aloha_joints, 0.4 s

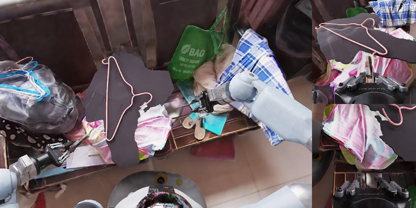R joints 60 40 -100 101 47 -8 -52, 445 -115 309, -2 47 -88, 95 29 13, 31. L joints 127 -53 -103 -127 -38 20 68, 248 349 345, 57 -54 -62, -72 -69 -6, 15. Camera 132 20 1319, 30 2 -95, 7 -100 0
[2.215, -0.929, -1.801, -2.217, -0.661, 0.351, 1.186, 0.15, 1.054, 0.702, -1.750, 1.761, 0.826, -0.134, -0.907, 0.30]

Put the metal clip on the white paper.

[2.253, -1.122, -1.690, -2.180, -0.620, 0.243, 1.117, 0.00, 0.956, 0.731, -1.754, 1.602, 0.721, 0.013, -1.003, 0.31]
